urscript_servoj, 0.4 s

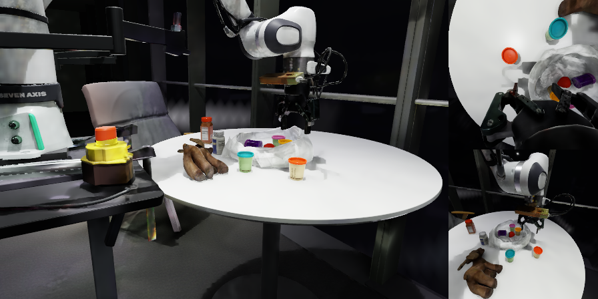R joints -4 44 0 -96 -3 141 -14, 675 -49 115, 0 -2 -100, -20 98 -2, 84. Camera 95 -754 296, 42 87 -26, 90 -43 0
servoj([-0.0754, 0.7690, 0.0067, -1.6738, -0.0475, 2.4669, -0.2388])
rq_move(0)

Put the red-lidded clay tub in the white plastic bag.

servoj([-0.1788, 0.6989, 0.0191, -1.8224, -0.0213, 2.5436, -0.3445])
